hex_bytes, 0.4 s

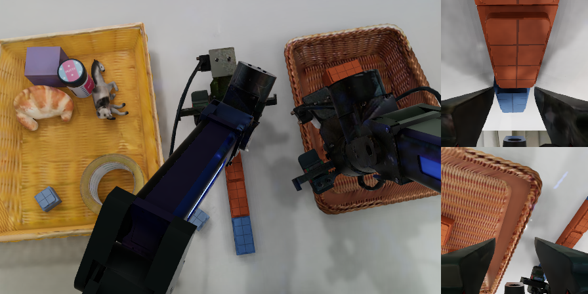R 173 679 157, -6 99 14, -89 1 -45, 47. L 6 789 306, -9 83 55, -99 -2 -14, 46. Camera 802, 0 97 26, 100 0 0

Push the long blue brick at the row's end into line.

8008008008008008007027528486927F18277F8724
